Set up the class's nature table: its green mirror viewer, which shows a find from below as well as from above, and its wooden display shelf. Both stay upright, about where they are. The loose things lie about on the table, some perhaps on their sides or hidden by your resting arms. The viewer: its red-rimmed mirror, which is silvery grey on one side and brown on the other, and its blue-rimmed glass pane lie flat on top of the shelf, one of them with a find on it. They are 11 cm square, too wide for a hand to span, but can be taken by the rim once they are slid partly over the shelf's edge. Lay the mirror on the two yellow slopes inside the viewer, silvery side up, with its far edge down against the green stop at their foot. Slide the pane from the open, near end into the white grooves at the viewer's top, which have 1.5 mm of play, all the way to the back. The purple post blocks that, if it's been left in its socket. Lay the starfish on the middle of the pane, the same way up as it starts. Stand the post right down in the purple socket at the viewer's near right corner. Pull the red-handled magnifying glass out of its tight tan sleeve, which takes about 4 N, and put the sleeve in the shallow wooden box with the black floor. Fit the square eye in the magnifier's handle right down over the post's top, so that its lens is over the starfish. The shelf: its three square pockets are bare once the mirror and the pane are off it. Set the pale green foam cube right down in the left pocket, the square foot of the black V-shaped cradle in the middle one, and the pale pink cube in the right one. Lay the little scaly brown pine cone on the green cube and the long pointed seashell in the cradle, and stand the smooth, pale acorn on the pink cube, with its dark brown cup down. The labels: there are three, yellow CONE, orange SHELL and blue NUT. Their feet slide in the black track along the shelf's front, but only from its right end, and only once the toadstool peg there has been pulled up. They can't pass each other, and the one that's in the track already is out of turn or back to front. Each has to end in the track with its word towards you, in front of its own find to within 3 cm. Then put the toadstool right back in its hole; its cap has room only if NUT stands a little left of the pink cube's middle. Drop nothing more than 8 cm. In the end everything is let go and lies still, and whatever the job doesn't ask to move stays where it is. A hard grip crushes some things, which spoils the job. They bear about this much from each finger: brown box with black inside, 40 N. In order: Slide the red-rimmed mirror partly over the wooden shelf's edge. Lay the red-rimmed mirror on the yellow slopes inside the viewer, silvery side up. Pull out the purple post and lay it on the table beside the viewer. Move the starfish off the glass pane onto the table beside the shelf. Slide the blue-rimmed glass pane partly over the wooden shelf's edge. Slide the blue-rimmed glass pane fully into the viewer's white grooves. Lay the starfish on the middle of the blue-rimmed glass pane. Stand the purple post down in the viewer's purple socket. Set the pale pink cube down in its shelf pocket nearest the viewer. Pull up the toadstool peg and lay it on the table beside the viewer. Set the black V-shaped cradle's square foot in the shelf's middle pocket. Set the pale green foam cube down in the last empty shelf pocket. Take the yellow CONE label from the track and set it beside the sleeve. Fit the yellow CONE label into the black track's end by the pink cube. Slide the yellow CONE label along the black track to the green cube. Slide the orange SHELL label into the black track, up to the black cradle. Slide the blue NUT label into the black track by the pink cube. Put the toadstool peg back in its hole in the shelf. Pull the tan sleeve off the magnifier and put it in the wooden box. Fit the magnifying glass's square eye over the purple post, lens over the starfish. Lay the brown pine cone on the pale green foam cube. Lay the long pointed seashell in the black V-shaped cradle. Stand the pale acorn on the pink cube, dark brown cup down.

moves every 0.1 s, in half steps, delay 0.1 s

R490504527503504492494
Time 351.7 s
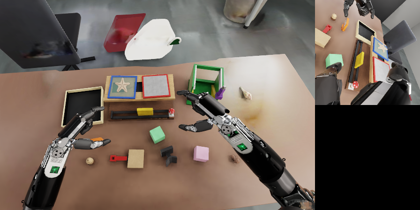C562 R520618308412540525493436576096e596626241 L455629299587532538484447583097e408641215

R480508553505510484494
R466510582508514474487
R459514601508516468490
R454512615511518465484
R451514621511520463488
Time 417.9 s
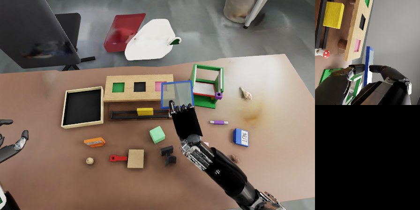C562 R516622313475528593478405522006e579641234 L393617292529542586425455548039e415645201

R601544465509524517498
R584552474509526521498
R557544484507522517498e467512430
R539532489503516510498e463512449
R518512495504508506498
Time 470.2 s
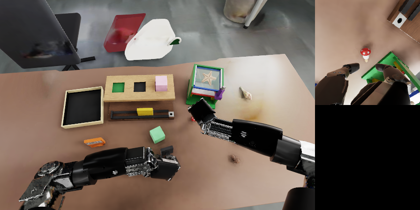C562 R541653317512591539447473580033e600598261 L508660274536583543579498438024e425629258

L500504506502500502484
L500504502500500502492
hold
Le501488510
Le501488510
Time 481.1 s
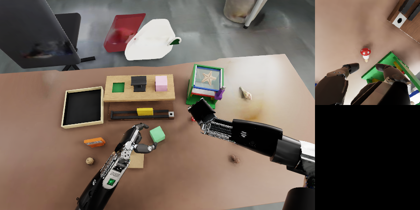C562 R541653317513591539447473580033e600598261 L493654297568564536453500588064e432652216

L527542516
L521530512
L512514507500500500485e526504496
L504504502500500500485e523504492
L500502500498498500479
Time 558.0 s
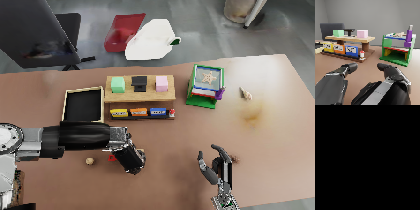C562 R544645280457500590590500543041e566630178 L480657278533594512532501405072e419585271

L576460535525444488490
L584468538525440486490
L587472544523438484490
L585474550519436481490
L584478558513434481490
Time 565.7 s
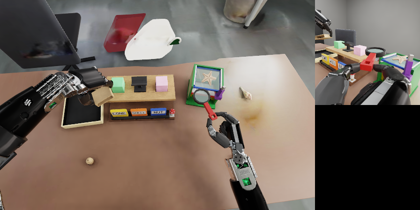C562 R550628308437494578578492562022e578640206 L446626328503597525568479570072e400592257

R551458600509490493490 L392566518493492520490
R544470589504496494490 L415596514494498528490
R539480579504500494490 L437612512496504532490
R525502550 L460608505496506528490
R514516527 L468594502497502520490
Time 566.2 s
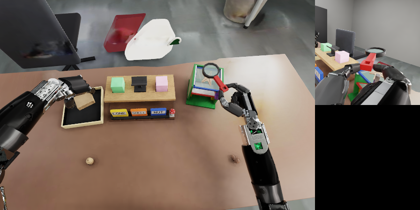C562 R560620329432494573573484566022e585639228 L423646333482596522569497572072e401596258

R505516512 L484570501499500510490
R500504504 L494552498
L500528498
L498512496
hold
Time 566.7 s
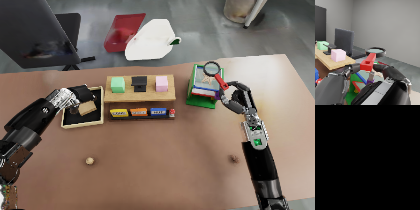C562 R561622332432493573573484566022e585639230 L420659333476595522569501572072e404601260

hold
L496502498
hold
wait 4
R502504502
R504506502502500502490
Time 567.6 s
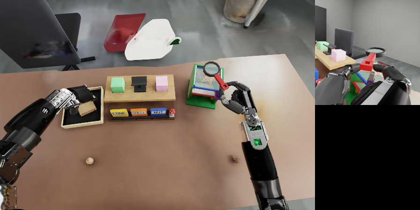C562 R561622332432494573573484566022e584639230 L420659333476595522569502572072e404601260

R506508502
R506506502502500504490
R506506504
R506506504
R506504504
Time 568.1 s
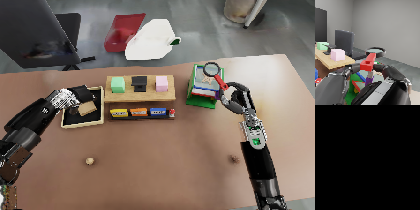C562 R562624333432491573573485566022e584639231 L420659333476595522569502572072e404601260

R506504504
R506504506
R506504506
R506502504
R506502504
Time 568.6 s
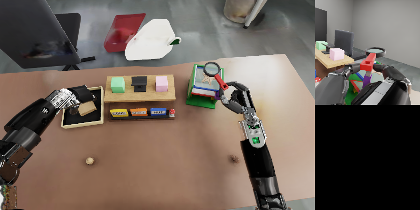C562 R562625334432491573573485566022e584639232 L420659333476595522569502572072e404601260

R506504506
R506506506
R504508504492500503490
R504510502486500505490
R504510500482500505490
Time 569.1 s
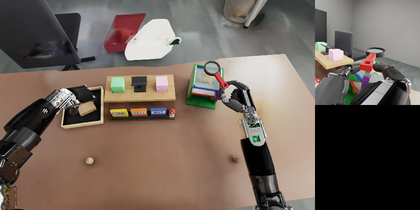C562 R563625335432491573573488567022e584639233 L420659333476595522569502572072e404601260

R500500500500500500490
R500500500500500500490
hold
hold
hold
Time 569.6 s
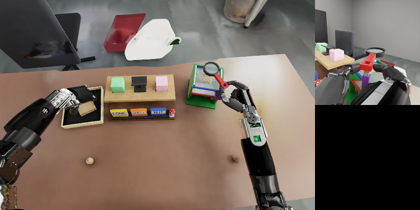C562 R563625335432494573573492568022e584639233 L420659333476595522569502572072e404601260

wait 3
R502500500502500498490
R502500498506500498490
R502502498506500496490
R502502498506500496490
R502504498506500496490
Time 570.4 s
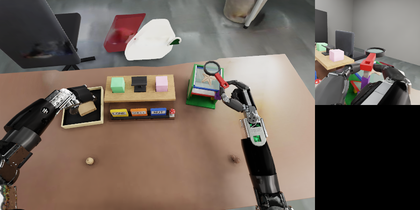C562 R563624335432492572573488567022e584639233 L420659333476595522569502572072e404601260

R502506498
R502508500
R502508502
R502506502
R500504504
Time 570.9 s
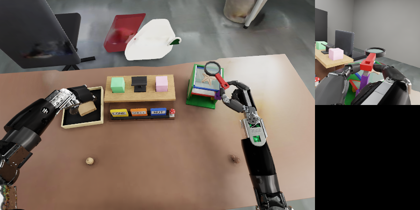C562 R564625335432491572573486567022e584639233 L420659333476595522569502572072e404601260

R500504504498500500490
R500504504496500502490
R500504502490500503490
R500504500486502505490
R502504500484502505490
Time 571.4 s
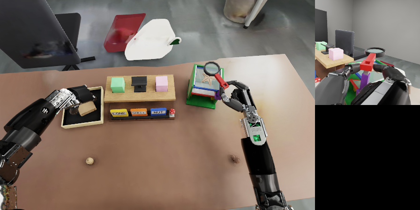C562 R563626336432494573573491568022e584639233 L420659333476595522569502572072e404601260

R502504498484500505490
R500506498490500503490
R500508498496500502490
R500510498496500502490
R500510498
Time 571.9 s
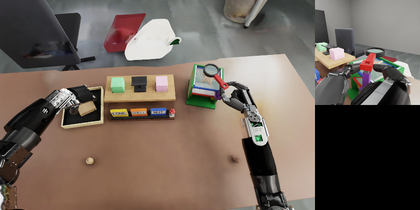C562 R563627335432499573573499568022e584639233 L420659333476595522569502572072e404601260

R500512498
R500512498
R500514498
R500514500
R500514500
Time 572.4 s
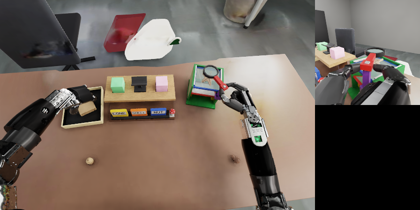C562 R563628335432498573573500568022e584639232 L420659333476595522569502572072e404601260

R500510500
R500508500
R500506500
R500506500
R500506500
R500506500
R500506500
R500506500
R500506500 L500502500498502498490
R500506500 L500504500
R500506500 L502506502500502498490
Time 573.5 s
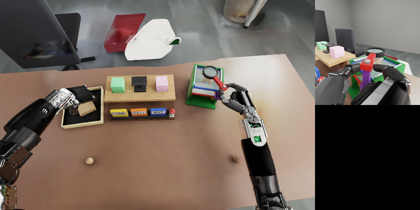C562 R563629335432498573573500568022e584639232 L420660333476595521570501572072e404602260

R500506500 L504506500500502496490
R500506500 L502508498
R500506500 L502510500498502498490
R500506500 L502510500
R500506500 L502508500
